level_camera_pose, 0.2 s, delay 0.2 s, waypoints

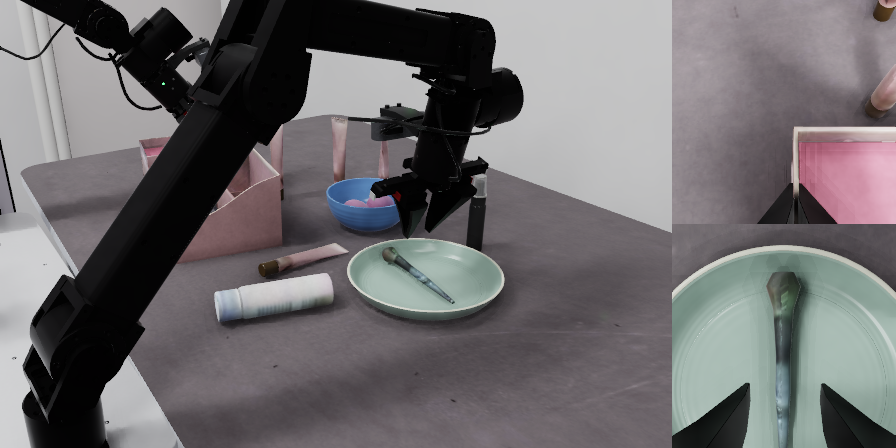R 107 334 748, -14 96 24, 86 0 52, 34. L -214 304 1086, 59 77 24, 38 0 -92, 2. Camera 415, 0 40 92, 100 0 0
R527583437486596524586500552034 L446576522559577524538500408002

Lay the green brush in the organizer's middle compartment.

R525595440486596524586500552034 L447576522559577524538500408000
